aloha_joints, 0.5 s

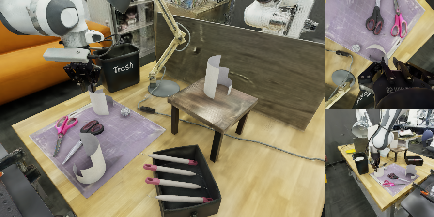R joints 24 31 2 -123 -2 153 -5, 498 252 94, -3 -1 -100, -53 85 1, 36. Camera 190 -381 486, 61 51 -61, 64 -77 -1
[0.421, 0.549, 0.042, -2.142, -0.037, 2.671, -0.090, 0.41]

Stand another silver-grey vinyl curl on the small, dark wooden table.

[0.424, 0.563, 0.037, -2.139, -0.044, 2.707, -0.085, 0.00]
